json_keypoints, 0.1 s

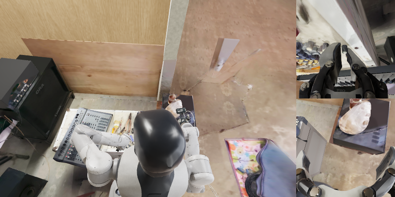R 458 -248 238, 81 10 -58, 13 -99 1, 126. L 285 237 17, 13 23 -96, -87 50 0, 8. Camera -177 42 1410, 57 -3 -82, -1 -100 3
{"right": {"points": [360.8, -259.6, 307.9, 448.5, -175.6, 237.3, 467.2, -320.6, 239.4]}, "left": {"points": [269.2, 209.2, 132.5, 273.1, 244.0, 16.9, 297.5, 230.0, 16.9]}}

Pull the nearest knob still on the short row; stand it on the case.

{"left": {"points": [269.5, 209.5, 132.4, 268.0, 247.4, 16.8, 303.0, 227.3, 16.8]}}
